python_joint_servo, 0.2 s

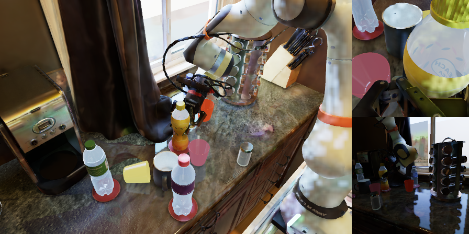R joints -14 22 3 -124 50 109 32, 469 96 107, -21 79 -57, 97 24 -2, 62. Camera -7 548 749, 55 -50 -66, -67 -74 0
arm.servo_j([-0.242, 0.390, 0.060, -2.169, 0.867, 1.900, 0.563])
arm.gripper.move(0.062)

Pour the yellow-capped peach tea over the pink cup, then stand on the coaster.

arm.servo_j([-0.242, 0.392, 0.059, -2.165, 0.861, 1.894, 0.558])
arm.gripper.move(0.022)
